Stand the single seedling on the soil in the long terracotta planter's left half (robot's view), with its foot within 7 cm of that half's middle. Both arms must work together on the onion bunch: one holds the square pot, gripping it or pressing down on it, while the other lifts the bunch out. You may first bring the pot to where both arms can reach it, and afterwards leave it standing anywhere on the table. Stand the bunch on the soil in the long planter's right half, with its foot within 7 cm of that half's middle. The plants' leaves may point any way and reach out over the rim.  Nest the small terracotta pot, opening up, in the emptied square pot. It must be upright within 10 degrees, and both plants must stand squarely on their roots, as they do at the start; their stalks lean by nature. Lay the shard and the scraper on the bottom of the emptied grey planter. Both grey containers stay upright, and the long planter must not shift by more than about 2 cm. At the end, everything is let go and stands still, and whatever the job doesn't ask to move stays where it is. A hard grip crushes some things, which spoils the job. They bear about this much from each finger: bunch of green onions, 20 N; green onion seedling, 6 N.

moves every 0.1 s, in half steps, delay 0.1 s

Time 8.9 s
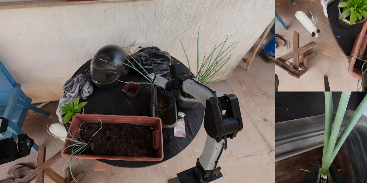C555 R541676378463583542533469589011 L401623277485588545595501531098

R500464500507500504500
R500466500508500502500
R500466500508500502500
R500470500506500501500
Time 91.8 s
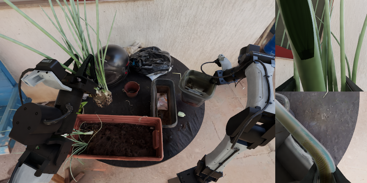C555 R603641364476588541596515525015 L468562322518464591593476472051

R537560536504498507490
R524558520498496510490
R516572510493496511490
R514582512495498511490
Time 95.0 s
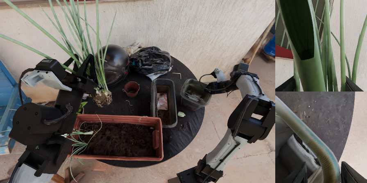C555 R612670371472586544595518525042 L468562322518464591593476472051

R506502499
R506502501
R506500501
R506498501
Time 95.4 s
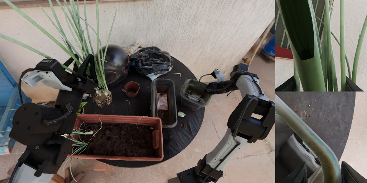C555 R612671371472586543595519525042 L468562322518464591593476472051

R506498501
R505496503
R503496503
R501496502
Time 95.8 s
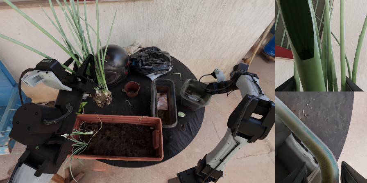C555 R612671371473586543595518524042 L468562322518464591593476472051

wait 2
R504478493509500496500
R510458486518500494500
R512434482531500489500
R509412481538500487500
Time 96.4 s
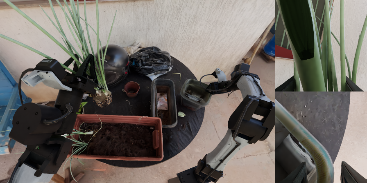C555 R614669371476585547596514524042 L468562322518464591593476472051

R477418503521500491488
R447440524499500496488
R445462534490502498494
R432478535490504498500
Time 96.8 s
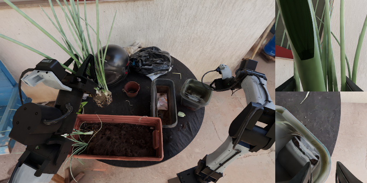C555 R612657372481582554596505526030 L468562322518464591593476472051

R426500517490508500500
R417506511490510500500
R441506504492508500500
R443504499494510501500
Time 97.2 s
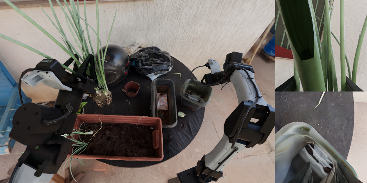C555 R600656376482585550596505527030 L468562322518464591593476472051

R433504496494510501500
R416504492494508501500
R434502490496506501500
R439496489498508500500
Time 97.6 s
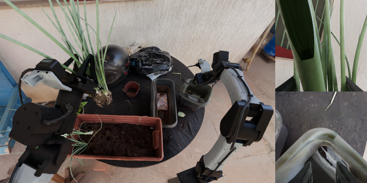C555 R589658377482587547596506526030 L468562322518464591593476472051

R433492488500510500500
R416494488498508500500
R437492487500508500500
R441492488500508500500
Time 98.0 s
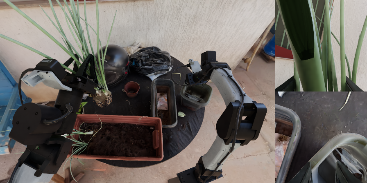C555 R577659377483588544596505526030 L468562322518464591593476472051

R435494488500510500500
R420496489498508500500
R437494489500508500500
R442496492500508500500
